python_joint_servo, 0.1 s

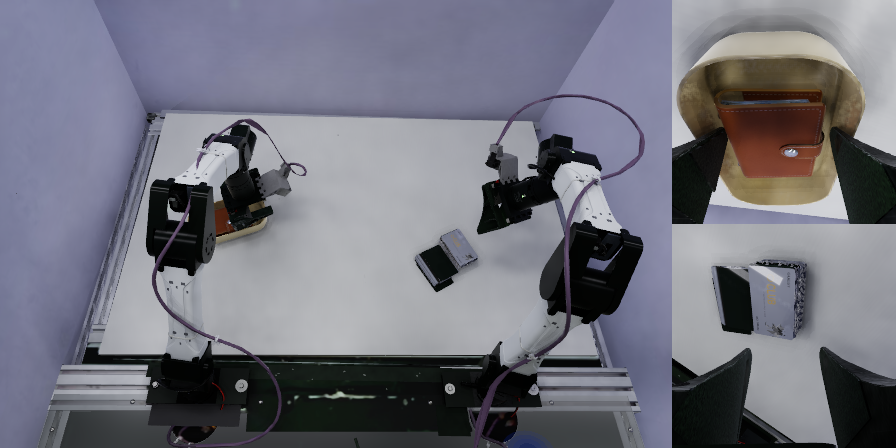R joints -15 105 87 -67 -31 -38, 339 -322 119, 21 48 -85, 46 -82 -34, 54. L joints -7 125 97 -60 5 61, 405 271 27, 3 -9 -100, -93 -37 0, 83. Camera -165 54 957, 51 -3 -86, 1 -100 4
right.servo_j([-0.263, 1.831, 1.517, -1.163, -0.535, -0.661])
right.gripper.move(0.054)
left.servo_j([-0.123, 2.177, 1.695, -1.055, 0.085, 1.069])
left.gripper.move(0.083)

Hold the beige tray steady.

left.servo_j([-0.113, 2.180, 1.870, -1.237, 0.089, 1.084])
